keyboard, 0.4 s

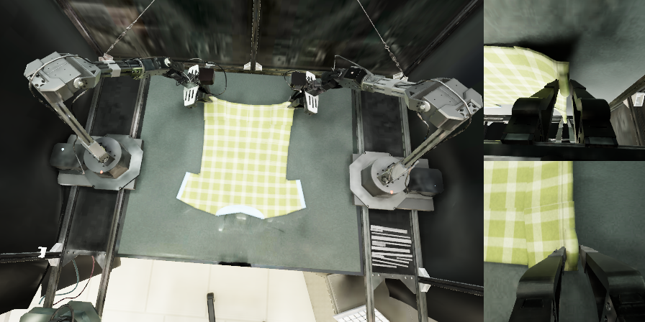R 185 907 488, -61 79 3, 4 0 100, 12. L -112 907 511, 61 79 -7, 9 2 100, 11. Camera 968, 1 96 28, 100 -1 0

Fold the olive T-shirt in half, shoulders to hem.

R> d1 f23 w21 i1 x12 L> d1 f24 w21 x11
